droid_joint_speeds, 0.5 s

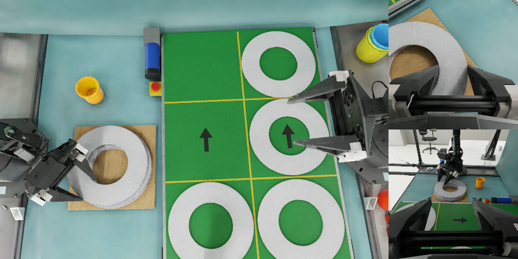R joints 1 -55 70 -3 -8 1, -7 -183 273, -3 99 -12, 100 3 2, 67. L joints 4 -20 83 -106 29 139, -83 264 43, -44 -55 -71, -79 61 2, 48. Camera -160 -4 769, 28 0 -96, -4 -100 -1

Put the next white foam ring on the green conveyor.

[0.00, 0.00, 0.00, 0.00, 0.00, 0.00, 0.00, 0.04, 0.27, -0.35, 0.07, -0.04, -0.12, 0.44]
